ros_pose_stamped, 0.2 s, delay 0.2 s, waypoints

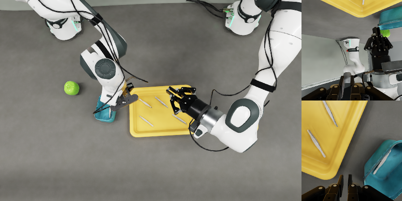R 462 -141 98, -12 -1 -99, 45 -89 -5, 13. L 506 82 257, -66 -73 -19, 74 -67 0, 16. Camera 838 36 1053, -34 -4 -94, 0 100 -4
right_pose: {position: {x: 0.4619, y: -0.1410, z: 0.0982}, orientation: {x: -0.971, y: -0.232, z: 0.058, w: 0.011}}
right_gripper: {position: 0.0132}
left_pose: {position: {x: 0.5061, y: 0.0820, z: 0.2567}, orientation: {x: 0.704, y: 0.316, z: -0.581, w: 0.258}}
left_gripper: {position: 0.0158}

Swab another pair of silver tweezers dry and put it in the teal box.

right_pose: {position: {x: 0.4525, y: -0.0598, z: 0.0371}, orientation: {x: -0.898, y: -0.441, z: 0.002, w: -0.001}}
right_gripper: {position: 0.0128}
left_pose: {position: {x: 0.5058, y: 0.0819, z: 0.2566}, orientation: {x: 0.702, y: 0.316, z: -0.583, w: 0.259}}
left_gripper: {position: 0.0000}
